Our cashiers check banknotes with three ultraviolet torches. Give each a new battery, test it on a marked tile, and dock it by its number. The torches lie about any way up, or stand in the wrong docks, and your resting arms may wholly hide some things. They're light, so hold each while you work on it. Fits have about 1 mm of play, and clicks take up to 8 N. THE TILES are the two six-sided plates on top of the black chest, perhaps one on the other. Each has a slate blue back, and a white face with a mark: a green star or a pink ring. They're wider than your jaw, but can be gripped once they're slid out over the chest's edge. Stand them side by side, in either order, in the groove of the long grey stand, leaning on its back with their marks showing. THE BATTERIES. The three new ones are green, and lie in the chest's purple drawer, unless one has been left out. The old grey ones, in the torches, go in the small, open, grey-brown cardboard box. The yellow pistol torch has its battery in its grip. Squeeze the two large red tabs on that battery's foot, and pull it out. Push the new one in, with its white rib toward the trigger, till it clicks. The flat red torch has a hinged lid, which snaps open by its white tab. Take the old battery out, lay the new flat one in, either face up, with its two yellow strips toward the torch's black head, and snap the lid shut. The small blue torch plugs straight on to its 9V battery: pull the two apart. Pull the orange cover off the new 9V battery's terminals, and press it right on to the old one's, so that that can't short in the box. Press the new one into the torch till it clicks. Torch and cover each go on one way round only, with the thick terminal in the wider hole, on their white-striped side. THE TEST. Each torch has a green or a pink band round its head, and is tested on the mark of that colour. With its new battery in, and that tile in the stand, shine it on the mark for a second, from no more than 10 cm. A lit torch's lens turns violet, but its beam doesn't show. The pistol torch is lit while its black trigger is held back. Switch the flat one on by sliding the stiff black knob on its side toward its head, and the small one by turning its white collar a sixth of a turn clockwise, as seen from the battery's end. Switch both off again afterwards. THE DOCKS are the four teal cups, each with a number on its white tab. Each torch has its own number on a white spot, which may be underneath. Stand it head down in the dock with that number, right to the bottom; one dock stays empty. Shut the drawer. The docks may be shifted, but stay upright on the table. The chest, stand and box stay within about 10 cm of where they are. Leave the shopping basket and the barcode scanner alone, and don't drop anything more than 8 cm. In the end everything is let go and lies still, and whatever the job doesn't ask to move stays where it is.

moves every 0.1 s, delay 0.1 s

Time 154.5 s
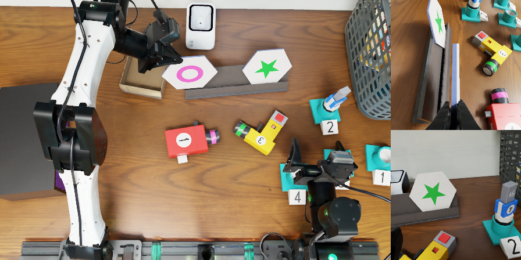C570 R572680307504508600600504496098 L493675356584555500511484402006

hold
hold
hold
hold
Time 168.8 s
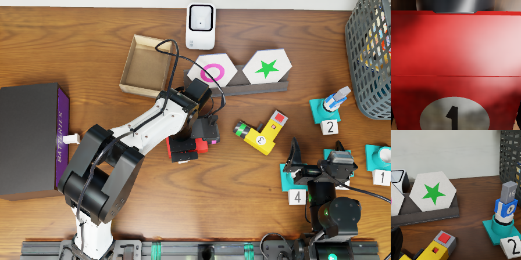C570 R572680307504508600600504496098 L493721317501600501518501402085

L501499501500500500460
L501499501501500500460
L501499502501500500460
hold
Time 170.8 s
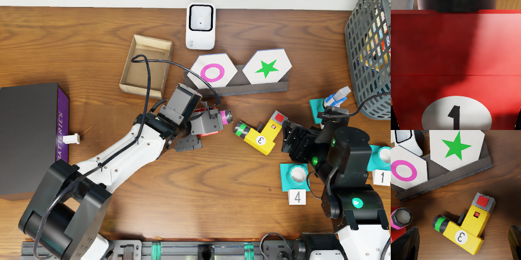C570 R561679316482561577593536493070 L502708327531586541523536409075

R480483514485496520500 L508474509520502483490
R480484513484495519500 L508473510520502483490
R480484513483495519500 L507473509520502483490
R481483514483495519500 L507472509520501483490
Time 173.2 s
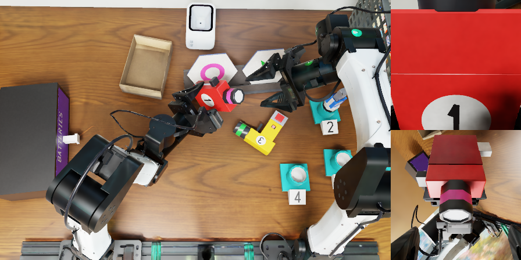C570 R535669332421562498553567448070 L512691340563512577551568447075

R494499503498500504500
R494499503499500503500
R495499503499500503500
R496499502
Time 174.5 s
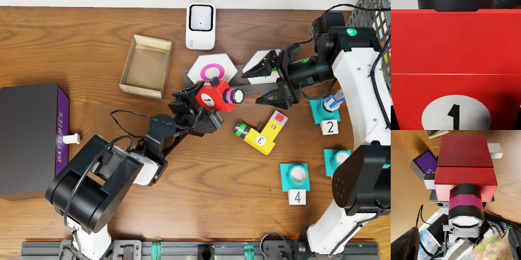C570 R532670334419559499551570450070 L512691340563512577551568447075

R487513488494500499500
R489509492497501499500
R488509492497501499500
R492506490497501499500
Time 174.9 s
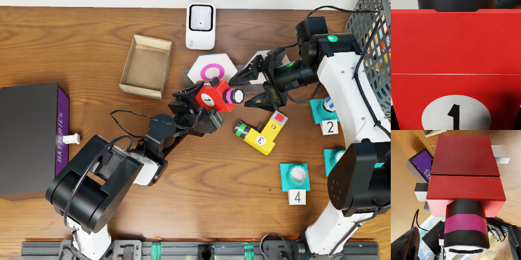C570 R526674334419559497552569449070 L512691340563512577551568447075

R495503492
R496502493
R495502493
R494503493
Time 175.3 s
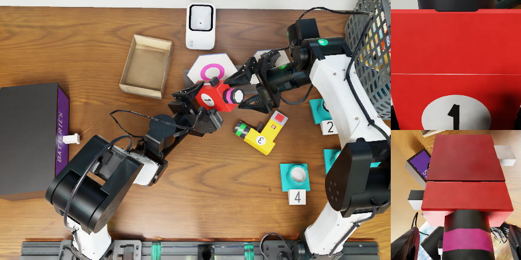C570 R523677334419559496552568448070 L512691340563512577551568447075

R495503493
R495503493
R498502493
R499501492
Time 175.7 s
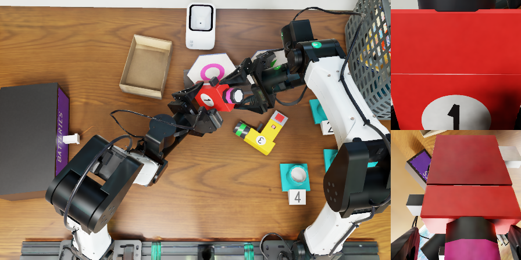C570 R521678334419559496551568448070 L512692341563513577551568447075

R500500492 L501498500
R500500491 L501498500
R500500491 L501498500
R501500492 L501498500
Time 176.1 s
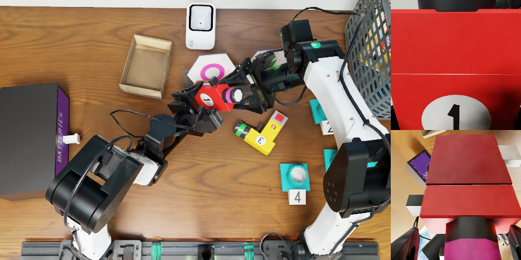C570 R521678334419559496551567447070 L511692341562513577552568447075

R501499494 L501498499
R502499496 L501498499
R502499498 L501499499
R502499499
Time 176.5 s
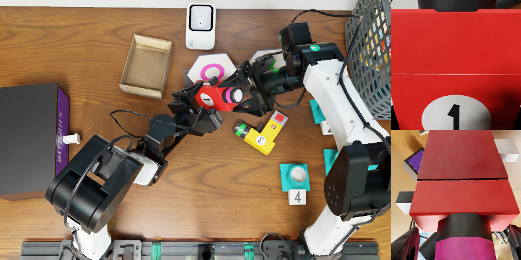C570 R520678333419559496552567447070 L512691341562512577552568448075

hold
hold
hold
hold
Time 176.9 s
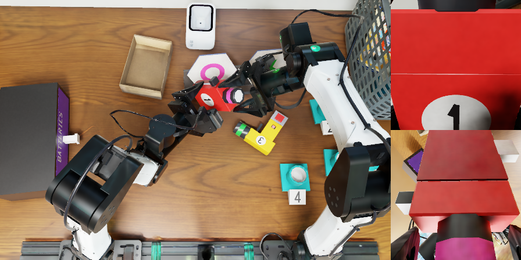C570 R521678332420560496552567447070 L512691341563512577551568448075

R501499500500500500460
R501499500500500500460
R501502501499500500460
R499502502500500501464
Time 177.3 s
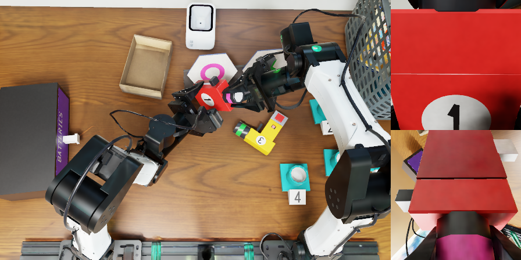C570 R521678332420560496553567447037 L512691340563511577552567447075

R499502502500500501464
R499502501499500501464 L500502501
R500501501
R500501501
R499501501
R499501501
R499501501
R499501501
R499501501
hold
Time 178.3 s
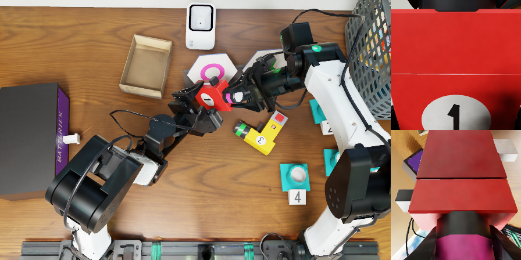C570 R521678332420560496553567447037 L512691341563512577552567447075

hold
hold
hold
hold
L500500500500500500523
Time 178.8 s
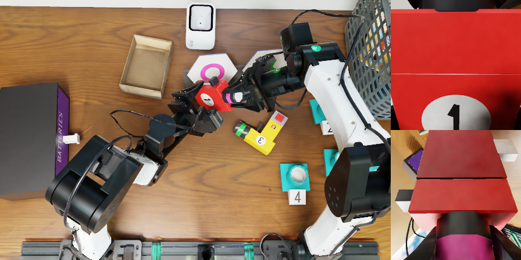C570 R521678332420559496552567447037 L512691341563512577552568447075

L500500500500500500523
L500500500500500500519
R499495500 L498508497
R499494500 L498507497
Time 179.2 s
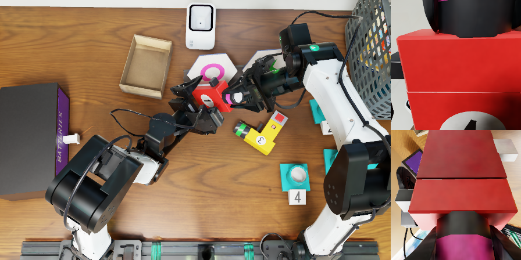C570 R521679332420560495553566446037 L512689341563510577552568449097

R500494500 L498507497
R500494500 L489506486
R500494500 L480504475
R499494500 L475497470493499504500
R499494500 L475491474487498506500
R499494500 L483490484491499503500
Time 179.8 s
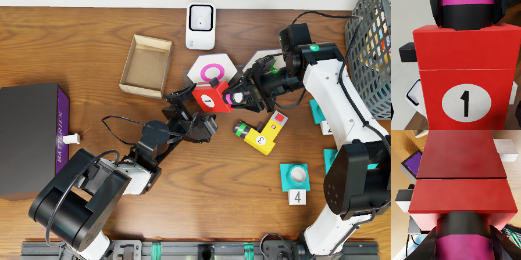C570 R521680332420560495553565445037 L508689336563513577551568447097

R499494500 L490494492497499500500
R505496496510498498490 L494514495495500501500
R512498492517496494490 L495520495494500502500
R517502487522494491490 L495519495494500502500
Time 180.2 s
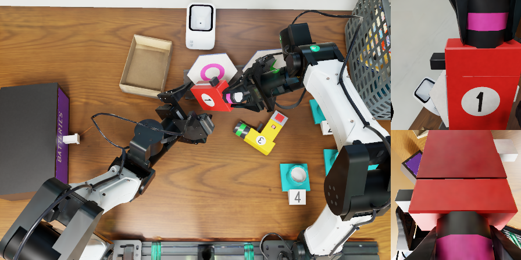C570 R521679333421561497554567449037 L505682333562516577551567446097

R520507485522494488490 L495519496494500502500
R524513487522494487490 L496515497495500501500
R526516488522495486490 L498511498496500501500
R526517488523495485490 L499500499490499504500
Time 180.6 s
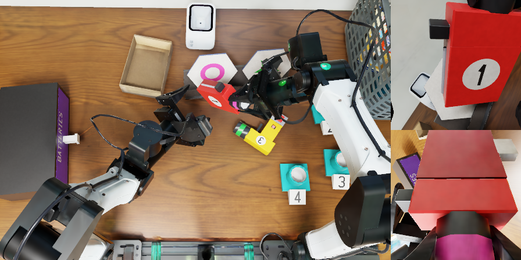C570 R526678328426567508562572470037 L504684332561519577550566444097

R525516488523494485490 L499488500484497506500
R522516488522494485490 L502457505488496504500
R520518489522495485490 L506433513494495500500
R516521489522495485490 L505440513492494502500
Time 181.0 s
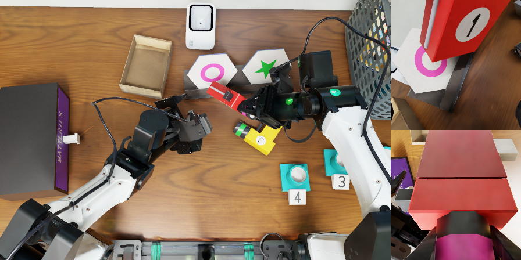C570 R531680325433571522571570492037 L502689329556547568544554428097

R513523488522495484490 L503452511489494504500
R507526488521495484490 L503460511489494504460
R500529487521495484490 L505465512490494504460
R490533487520496484490 L505481511488494505470
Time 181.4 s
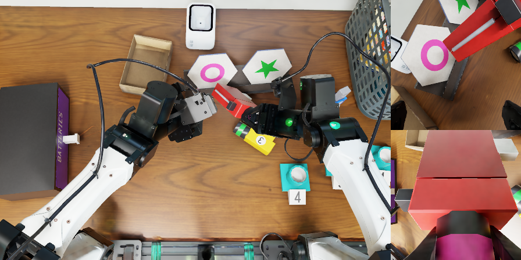C570 R533684322439570538578561514037 L501679329548564559544541420067

R485537487520497483490 L504492511486494506487
R482539488519499483490 L504504510486494506494
R484541490518502483490 L504512511487494506500
R494533496513505486490 L504509509492496504500
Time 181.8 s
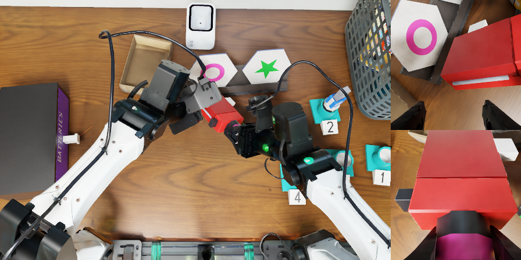C570 R523693316441565549581546537037 L501682330539580545545526415046

R496531498514507486490 L504514509492496505500
R492532500517507486490 L504518508490496506500
R496531500513507487490 L504514509493497505500
R495535497512506486490 L504520508491497505500
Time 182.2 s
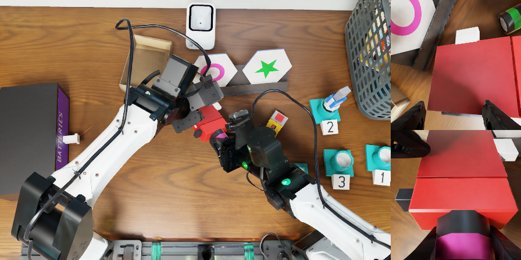C570 R515699313444560558582532547037 L501691330531589533548516413046

R493535499517506486490 L504522508489497505500
R498532500514507486490 L505516509492498504500
R502535499514508484490 L504520508491498504500
R503531502516509486490 L504519508490497504500
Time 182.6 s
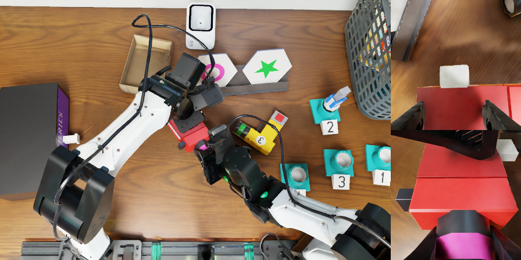C570 R506707310444554563581520555037 L501701330523595520549506413046

R502529502516508486490 L505518510491497503500
R511530502511509487490 L504511508495498502500
R517527505508510489490 L505501507
R520525506506510491490 L505493508
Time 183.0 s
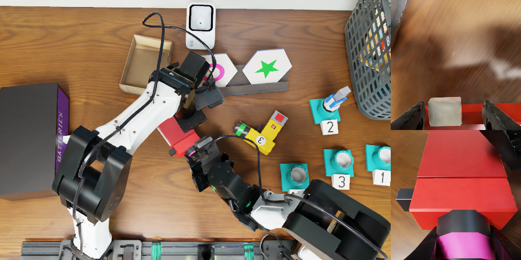C570 R500714309446549568581509558037 L500708330517598510552499414046

R521524505505510492490 L506491509503501498500
R520521503504509493490 L505492508502501498500
R519516503503508493490 L505492508502501498500
R519515503503508493490 L504495506
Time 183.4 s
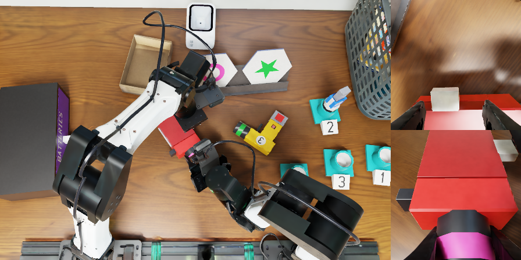C570 R500718309448548570582505557037 L501707331518598510552499415046

R519515503503508494490 L502499503
R519517503502508494490
R519518502502508494490
R519514502502508495490
